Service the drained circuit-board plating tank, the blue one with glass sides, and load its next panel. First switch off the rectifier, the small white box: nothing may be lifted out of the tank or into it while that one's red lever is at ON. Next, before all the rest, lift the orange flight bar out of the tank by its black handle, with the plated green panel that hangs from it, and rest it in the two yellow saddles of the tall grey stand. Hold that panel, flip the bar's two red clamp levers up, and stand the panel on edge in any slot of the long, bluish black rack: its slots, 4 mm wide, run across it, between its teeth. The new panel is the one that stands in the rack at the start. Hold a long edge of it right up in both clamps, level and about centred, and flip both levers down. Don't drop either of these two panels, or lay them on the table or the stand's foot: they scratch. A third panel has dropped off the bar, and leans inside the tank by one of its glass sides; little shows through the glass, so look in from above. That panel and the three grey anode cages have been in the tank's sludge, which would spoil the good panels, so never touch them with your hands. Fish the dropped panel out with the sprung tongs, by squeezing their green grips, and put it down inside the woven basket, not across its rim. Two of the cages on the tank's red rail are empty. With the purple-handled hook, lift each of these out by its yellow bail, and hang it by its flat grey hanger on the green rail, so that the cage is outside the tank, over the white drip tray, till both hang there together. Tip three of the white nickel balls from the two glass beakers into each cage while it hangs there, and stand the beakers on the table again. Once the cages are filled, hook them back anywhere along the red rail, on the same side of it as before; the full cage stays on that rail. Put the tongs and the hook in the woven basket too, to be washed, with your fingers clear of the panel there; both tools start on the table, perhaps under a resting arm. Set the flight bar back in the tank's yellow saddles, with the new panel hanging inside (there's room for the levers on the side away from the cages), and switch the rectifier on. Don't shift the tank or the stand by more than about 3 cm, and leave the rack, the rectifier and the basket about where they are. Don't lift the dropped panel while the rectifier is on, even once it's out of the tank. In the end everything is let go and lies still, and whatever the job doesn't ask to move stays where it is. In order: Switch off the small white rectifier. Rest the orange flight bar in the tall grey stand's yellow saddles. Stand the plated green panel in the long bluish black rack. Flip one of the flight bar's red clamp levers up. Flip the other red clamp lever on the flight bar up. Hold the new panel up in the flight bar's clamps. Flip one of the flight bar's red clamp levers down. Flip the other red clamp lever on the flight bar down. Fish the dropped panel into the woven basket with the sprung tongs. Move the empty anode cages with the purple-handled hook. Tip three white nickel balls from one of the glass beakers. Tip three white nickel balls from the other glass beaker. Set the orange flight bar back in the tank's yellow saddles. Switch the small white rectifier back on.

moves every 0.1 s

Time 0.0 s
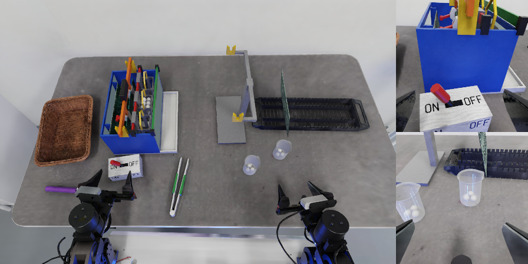C562 R573693306485535592599507514092 L432688314509525596600494492091

L499507503496494501495
L498513507492488502495
L493514510491483503492
L490510512492482503494
L490503519496485502495
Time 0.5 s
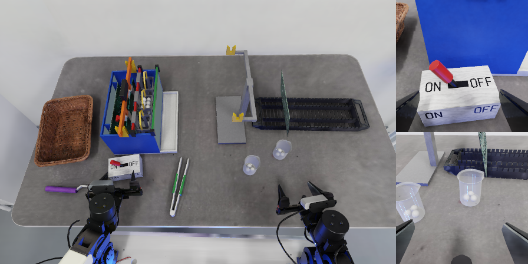C562 R573693306485535592599507514092 L432699317493542590600500508082

L491499525500488501500
L496495531503494499500
L499492534505497499500
L510490526505499499500
L519490517505500499500
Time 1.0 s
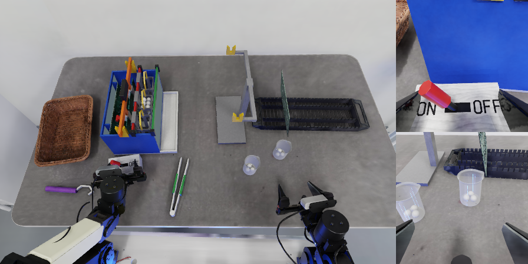C562 R573693306485535592599507514092 L432701327486544589599501515081

L522492511503499499500
L525493510
L527494509
L527496508
L518496506
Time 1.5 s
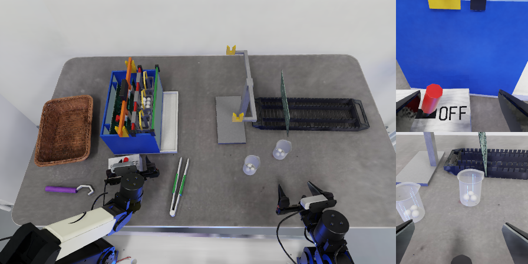C562 R573693306485535592599507514092 L442699329483542589598502517081

L510497505
L503476499
L501455495
L494447496501500501484
L488452498499500503484
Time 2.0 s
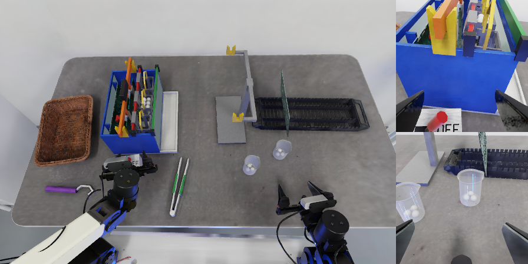C562 R573693306485535592599507514092 L443682329487539591599498516070

L486453507500502503476
L486452515502503503484
L489455527503504502474
L491458535505505502481
L495470538504505502481
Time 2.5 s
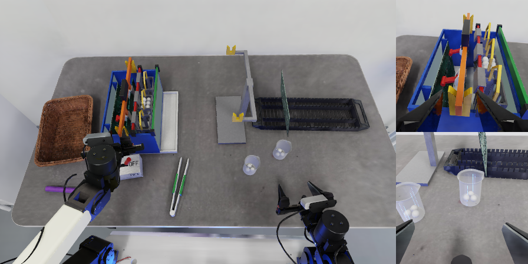C562 R573693306485535592599507514092 L437663339489535593599499512031

L498477539504505502490
L499481537505504501495
L498483538505503501500
L499484539505503501500
L499487536505503501500
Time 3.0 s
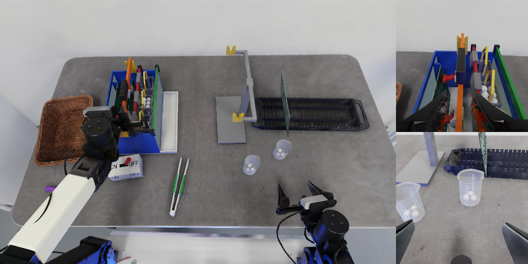C562 R573693306485535592599507514092 L436658355493532595600499507025

L499489524504502501500
L499490520504502501500
L499490521504502501500
L499491520503502501500
L500493517
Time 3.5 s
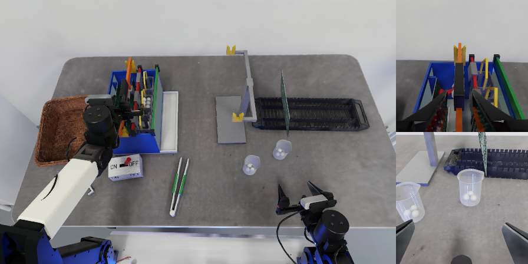C562 R573693306485535592599507514092 L436657365496529596600500504025

L500492514
L499493513
L499493512503501501500
L499494511503501501500
L499493511
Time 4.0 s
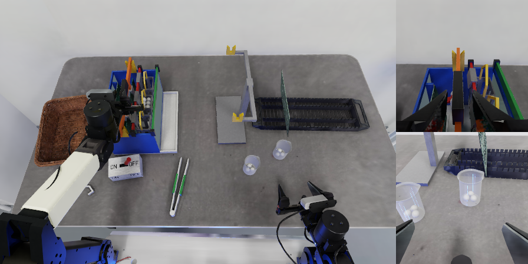C562 R573693306485535592599507514092 L436657370497528596600500503025

L499493511
L499494508
L499495505
L499494504
L499494504
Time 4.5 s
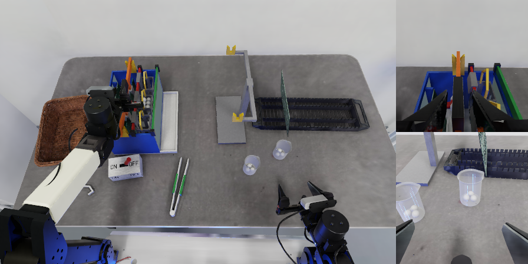C562 R573693306485535592599507514092 L436655371497527596600500503025

L500497502
hold
hold
hold
L499507507
L498512512
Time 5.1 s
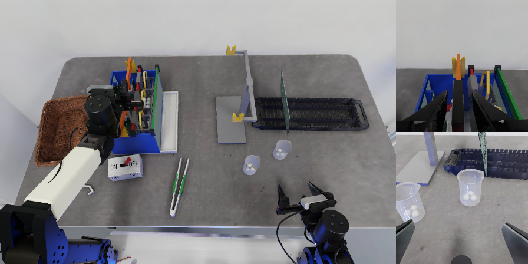C562 R573693306485535592599507514092 L436656373497526596600500503025

L498512510
L499508508502500500500
L500507508
L499509507
L499510505
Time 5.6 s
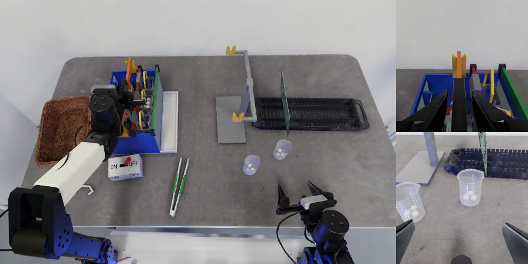C562 R573693306485535592599507514092 L436660377497525597600500503025

L500506502
L500506501
L500508502
L500511502
L500511502
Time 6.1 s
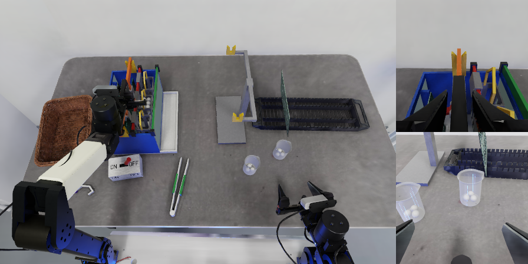C562 R573693306485535592599507514092 L436663379497525597600500503025

L500507501499500500475
L500504499499500500475
L500503499499500499486
L500503499499500500486
L500503499499500500486
L500503499
L500503499
L500503499
L500503499
L500503499
L500503499
L500502499
L500502499
L500502500
L500502500
L500502500
L500502500
L500502500
L500491500
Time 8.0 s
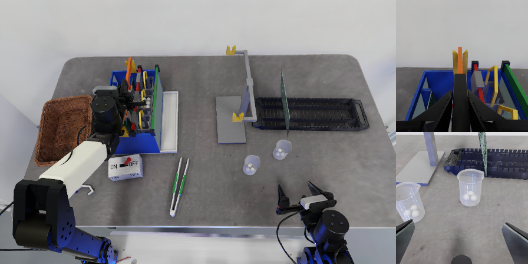C562 R573693306485535592599507514092 L435664379497525597600500503014

L500480500
L499464500
L498450502503500500490
L496435503506500500490
L495426503508500500490
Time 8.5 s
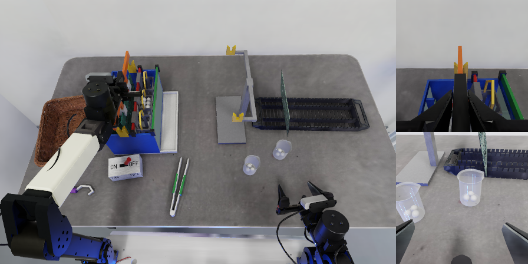C562 R573693306485535592599507514092 L435651379497531595600501503014

L495426501507500500490
L495428500506500501490
L498429500505500501490
L500429500505500500490
L502431500505501500490
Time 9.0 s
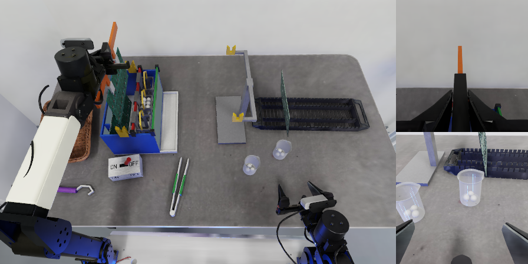C562 R573693306485535592599507514092 L433625380496530595600501503014

L503432500505500500490
L503453500505500500490
L502475499504500500490
L499487500504500500490
L499485500506500500490
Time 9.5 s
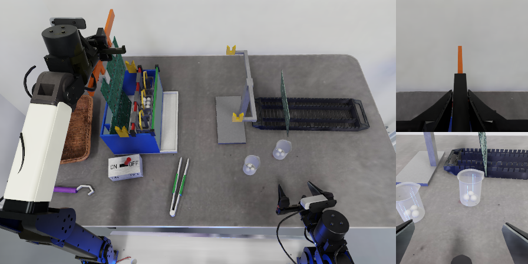C562 R573693306485535592599507514092 L434613380497532595600501503014

L500479500508500500490
L500478500508500500490
L499481499506500500490
L499488499504500500490
L500495500
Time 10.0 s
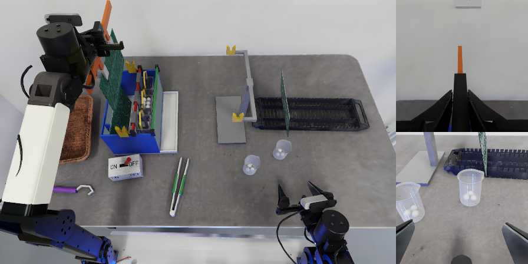C562 R573693306485535592599507514092 L434608380497526596600501503014

hold
hold
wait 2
L514496501
L528491501
L537488501499501500490
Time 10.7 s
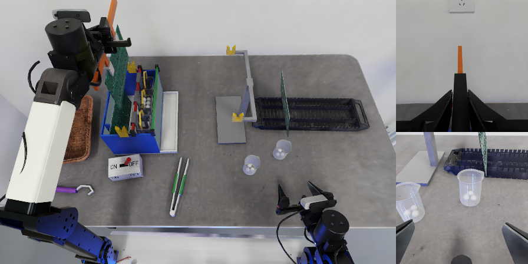C562 R573693306485535592599507514092 L439606380497525597600502502014

L524494500
L521501500
L527503501498498500490
L537501502
L525501501
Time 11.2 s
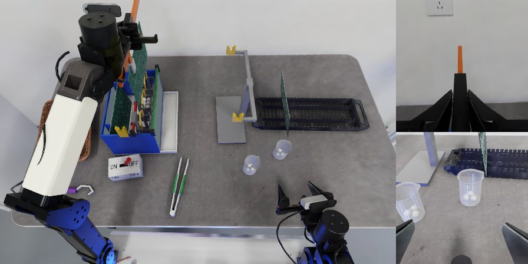C562 R573693306485535592599507514092 L457603380500526597600502499014

L521505501
L525508502
L535510502
L525508502
L521507502
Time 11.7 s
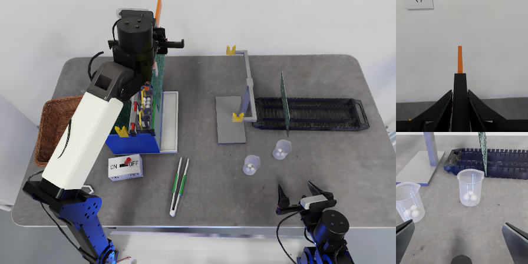C562 R573693306485535592599507514092 L470607380501527596600503498014

L524508502501498499490
L533512502
L525510502
L522510502
L524510502
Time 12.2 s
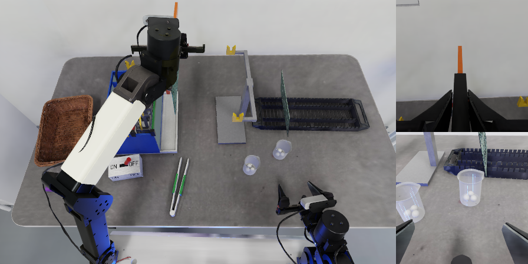C562 R573693306485535592599507514092 L483612381500527596600503499014

L531514502
L524512502
L521511502501499499490
L524510502502498499490
L530514502502498499490
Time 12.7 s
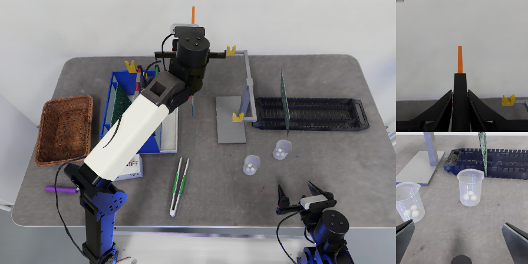C562 R573693306485535592599507514092 L496617382500525597600502499014

L525514501
L522513501
L524512501501497499490
L529517502501497499490
L523516500
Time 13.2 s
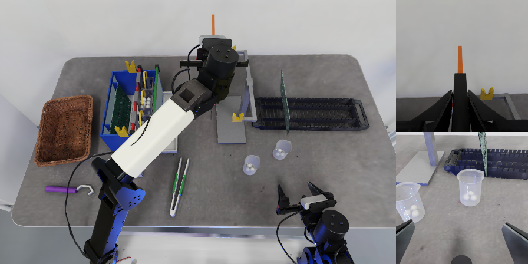C562 R573693306485535592599507514092 L509624382501524597600502499014

L520517500
L521516500501497499490
L526522501500497499490
L522520499
L516523498498498501490
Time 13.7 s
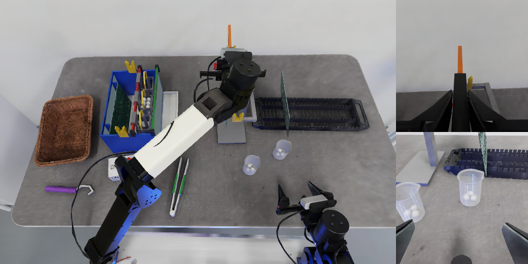C562 R573693306485535592599507514092 L522633381502525597600501498014

L512524499498496500490
L511527501498496500490
L510523499497497501490
L505518499
L500517499
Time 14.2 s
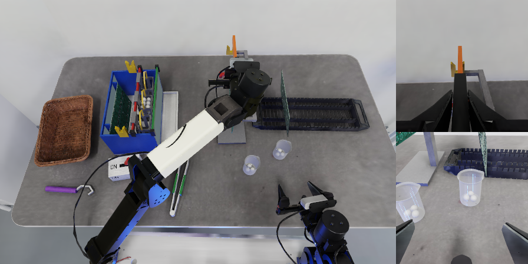C562 R573693306485535592599507514092 L527643381500527596600502500014

L498516500
L498511500
L499506499
L499507499
L500509499
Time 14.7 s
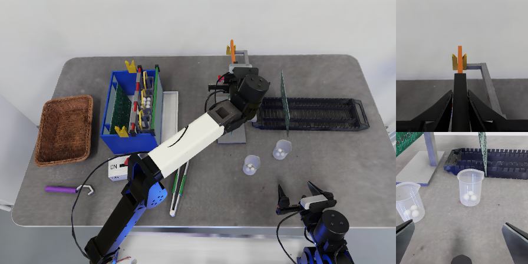C562 R573693306485535592599507514092 L527647381498527596600502502014

L500511499
L501512499
L500507499
L500502499
hold
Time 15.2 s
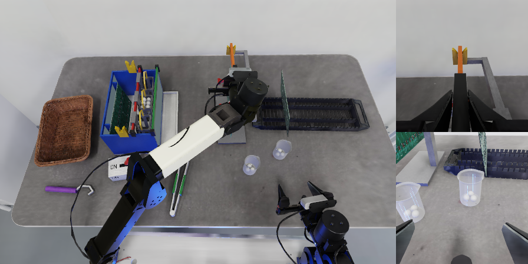C562 R573693306485535592599507514092 L526650381498527596600502502014

hold
hold
R492495507499500500485 L501501499500500499514
R484490515499500499485
R480483521501502499488 L500501500500500500516
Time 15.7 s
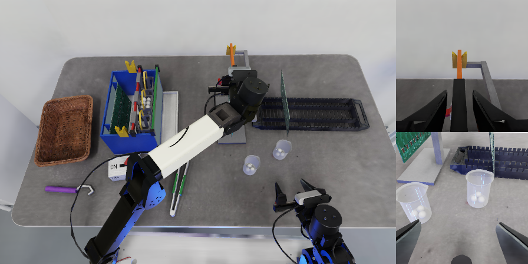C562 R568692309483538591599506516077 L527648381498525597600500502027

R480480524502503500495 L500506500498500502506
R478482526502504500486 L501499489498500502500
R476484526503504500488 L501489478
R484488518503503500494 L501488481
R483490518504503500485 L498486482499500499500
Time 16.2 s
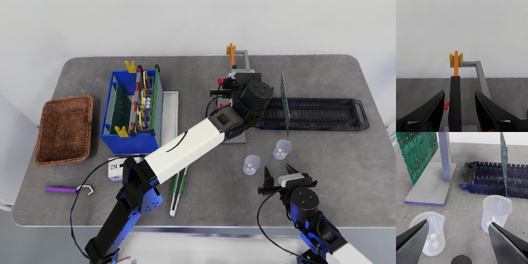C562 R559686318486536592599505514063 L528644375500526597600500500031

R477493521504503500485 L496491480497500498500
R475492523504503500492 L494490479497500497500
R475490524506504500491 L495494481496501493500
R473492525506504500492 L493501485494502489500
R474494523506504500500 L492506489493503489500
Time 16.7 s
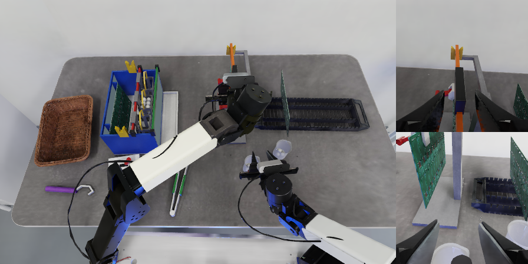C562 R545683330490530595599502510041 L525641366505533594599489498031

R473494522506504500500 L492508493492503488500
R472496523506505500500 L492510495492503487500
R474497521506504499500 L492511496492502488500
R475499521506504499500 L493511497493502488500
R473498523506505498500 L493512498492502487500
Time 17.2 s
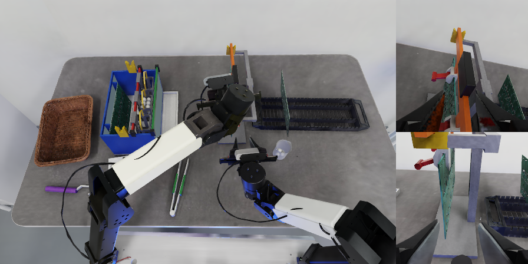C562 R532680341495520598600502505041 L521645364516542589595469497031

R473500521506504498500 L494511499493503487500
R485502511503503498500 L492513500492503485500
R496505503 L491515501491503483500
R500506501 L490517502490503481500
R500507500 L491517502489504481500
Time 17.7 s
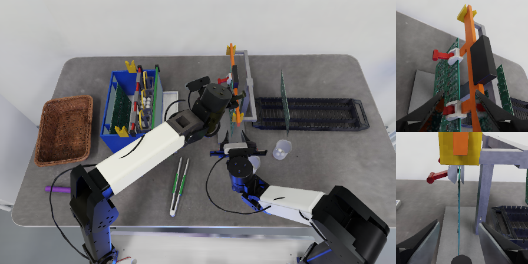C562 R527679345498515599600502502041 L518653363530549582586449499031

R500507500 L492517502489504480500
R500507500 L492516502490504480500
R499506500 L493517502490504480500
R499504500 L493516502490504481500
L494516502490504481500
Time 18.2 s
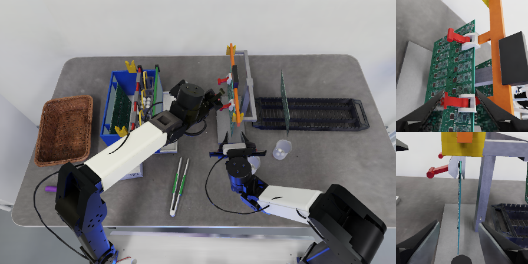C562 R527680345499517599600500501041 L512663364551552569565424509031

L496516502490504481500
L498515502491503482500
L499512502492503484500
L500511502493503487500
L500506502496502492500
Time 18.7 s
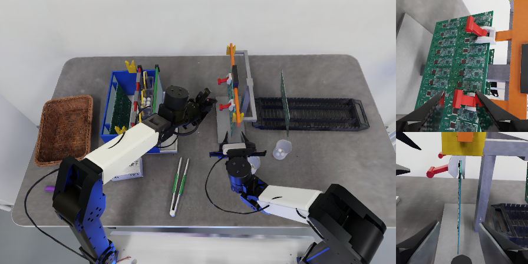C562 R527680345499517599600500501041 L511670365566547559545413519031

L501505502497501494500
L501506501497501494500
L500509501497501494500
L499509501497502494500
L499508502497501493500
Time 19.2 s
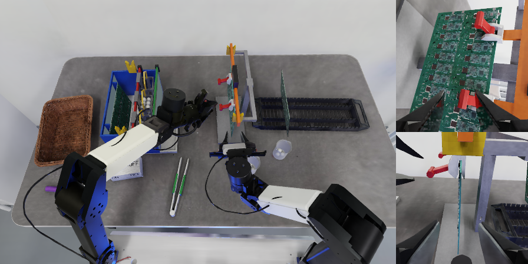C562 R527680345499517599600500501041 L512673365571543555537410523031

L500506502497501494500
L500503502499501497500
hold
hold
L499501501
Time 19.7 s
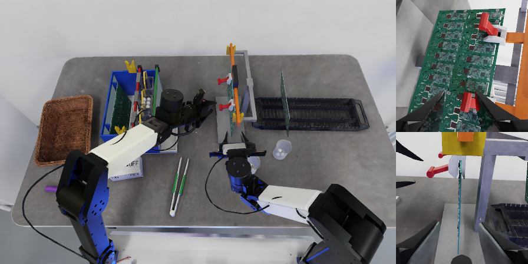C562 R527680345499517599600500501041 L512674366573542554534409524031

L499502501
hold
hold
hold
hold
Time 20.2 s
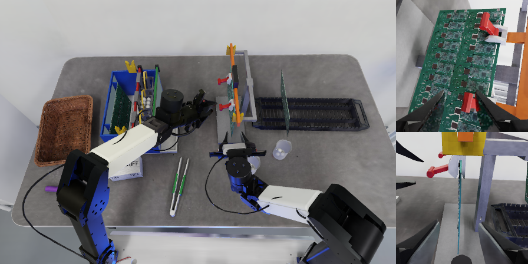C562 R527680345499517599600500501041 L512674366573542554534409524031

R500502509
R500503519
R500504522
R499503519
R498503515
